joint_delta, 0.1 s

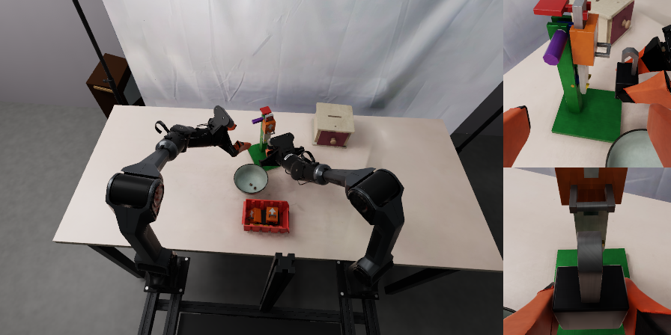R joints 37 109 -56 37 -16 -29, 415 -35 126, 75 34 -57, 40 -92 -1, 44. L joints -10 98 -61 -78 43 104, 404 89 215, 47 -73 -50, -84 -54 1, 90. Camera -193 48 943, 54 0 -84, 2 -100 2

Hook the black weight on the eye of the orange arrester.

R498493483506485489456 L500500500500500500501
